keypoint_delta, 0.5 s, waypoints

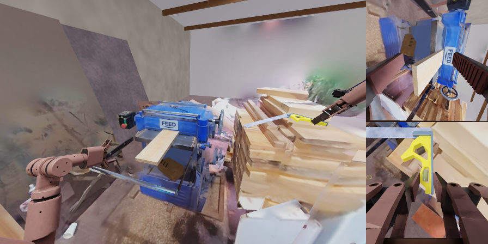R 543 188 463, -15 85 51, 93 -6 37, 24. L -385 430 590, 20 46 86, 10 -89 45, 80. Base. Camera 1366, 0 39 92, 100 1 0

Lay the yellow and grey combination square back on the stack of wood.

R500500500523499509477502491 L500500500501496502500504498 B493476488
